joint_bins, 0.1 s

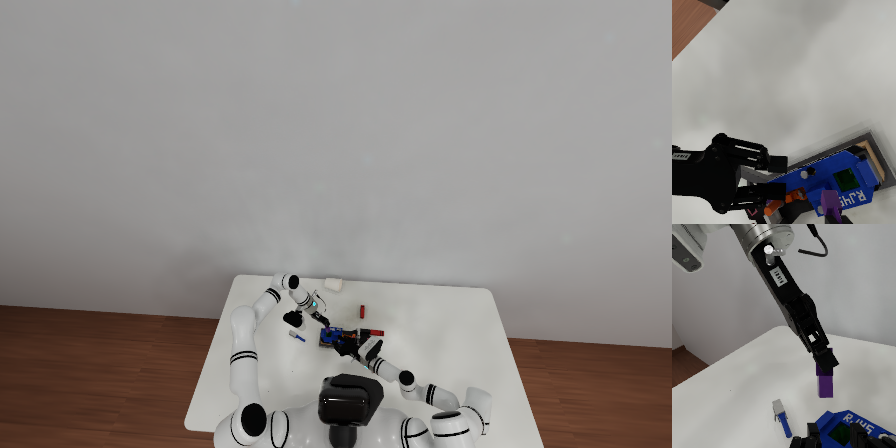R joints 16 96 -151 -95 133 -10 -82, 329 32 158, 53 74 -41, 71 -66 -27, 29. L joints -71 -84 143 43 -119 -73 191, 387 80 183, -8 -50 -86, 50 73 -47, 4. Camera -51 22 1338, 66 3 -75, 4 -100 0

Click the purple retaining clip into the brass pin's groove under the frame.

128 128 128 128 128 128 128 124 128 128 128 127 128 128 128 0
